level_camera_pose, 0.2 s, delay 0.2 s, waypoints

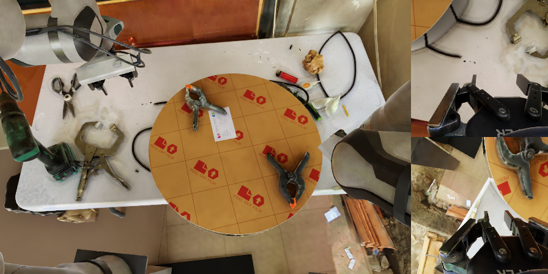R 308 633 199, 0 100 0, -57 0 82, 36. L -299 662 470, 0 100 -7, -94 -3 -35, 77. Camera 763, -4 91 41, 100 5 0
R577658300500600500443500582036 L425665368500600493406497465077

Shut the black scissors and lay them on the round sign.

R586664301500600500449500586036 L410668373501600493406499465088
